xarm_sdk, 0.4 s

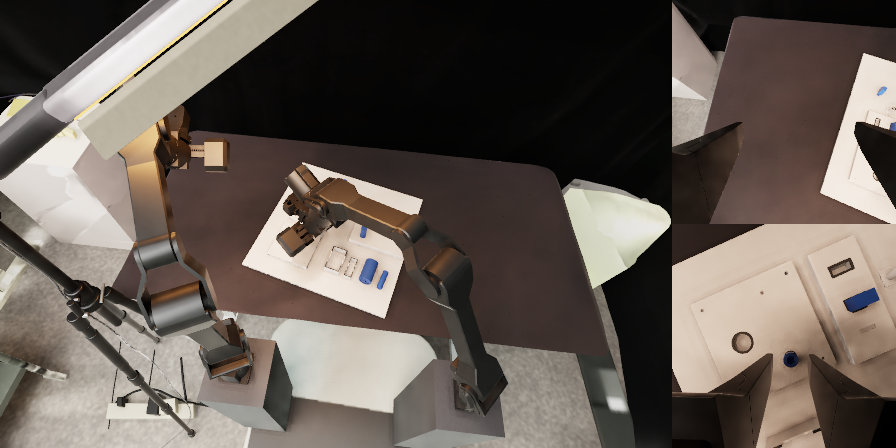R 327 142 65, 23 28 -93, 77 -64 0, 25. L 335 378 284, 58 7 -81, 12 -99 0, 79. Camera -165 42 848, 56 3 -83, 11 -99 3
right.set_servo_cartesian([327.2, 142.0, 65.2, -179.9, -21.6, 50.2])
right.set_gripper_position(246)
left.set_servo_cartesian([334.9, 378.2, 284.1, -180.0, -35.9, 6.8])
left.set_gripper_position(785)

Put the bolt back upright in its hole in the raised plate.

right.set_servo_cartesian([327.9, 142.3, 56.0, -179.8, -21.7, 49.7])
right.set_gripper_position(253)
left.set_servo_cartesian([334.8, 378.1, 284.0, -180.0, -35.9, 6.8])
left.set_gripper_position(789)
